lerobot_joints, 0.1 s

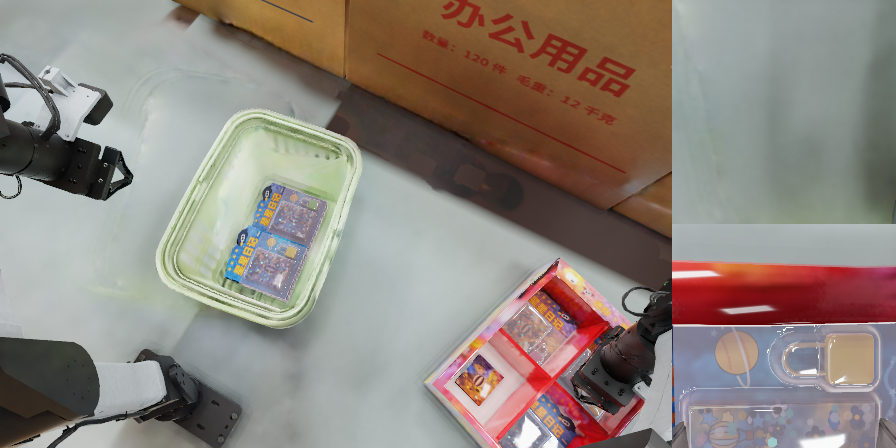R joints -19 123 96 -71 14 90, 342 -365 63, -20 -19 -96, -93 33 13, 66. L joints 51 89 91 -78 13 39, 229 421 237, 32 5 -94, 18 -98 1, 82. Camera 147 -5 783, 30 16 -94, 48 -87 0
{"right_j1.pos": -19.4, "right_j2.pos": 123.0, "right_j3.pos": 96.2, "right_j4.pos": -71.0, "right_j5.pos": 14.0, "right_j6.pos": 89.8, "right_grip.pos": 68, "left_j1.pos": 50.8, "left_j2.pos": 88.8, "left_j3.pos": 91.1, "left_j4.pos": -78.0, "left_j5.pos": 12.7, "left_j6.pos": 38.8, "left_grip.pos": 84}

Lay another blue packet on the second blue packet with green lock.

{"right_j1.pos": -18.6, "right_j2.pos": 125.8, "right_j3.pos": 97.4, "right_j4.pos": -72.6, "right_j5.pos": 15.9, "right_j6.pos": 90.4, "right_grip.pos": 57, "left_j1.pos": 50.8, "left_j2.pos": 88.8, "left_j3.pos": 91.1, "left_j4.pos": -78.0, "left_j5.pos": 12.7, "left_j6.pos": 38.8, "left_grip.pos": 84}
